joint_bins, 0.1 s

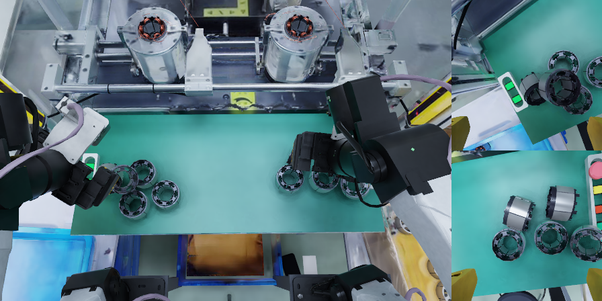R joints 16 67 61 -65 7 22, 242 -183 179, 35 -3 -94, -13 -99 -1, 85. L joints 8 57 62 -68 6 40, 225 248 216, 46 -3 -89, -49 -84 -22, 90. Camera 52 6 722, 35 0 -94, -1 -100 0

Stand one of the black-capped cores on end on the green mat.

133 132 126 130 130 140 215 127 126 123 131 129 138 240
